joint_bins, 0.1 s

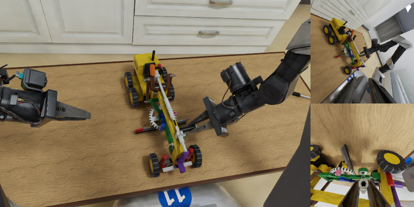R joints 30 118 -41 -29 28 113, 270 -61 392, 3 71 -70, -99 -10 -14, 15. L joints 13 93 -53 52 -65 48, 236 224 562, 0 -88 -47, -37 -43 82, 25. Camera -39 181 992, 54 -20 -81, -19 -97 12

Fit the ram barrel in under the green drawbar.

127 130 129 125 130 128 0 128 128 128 128 128 128 69
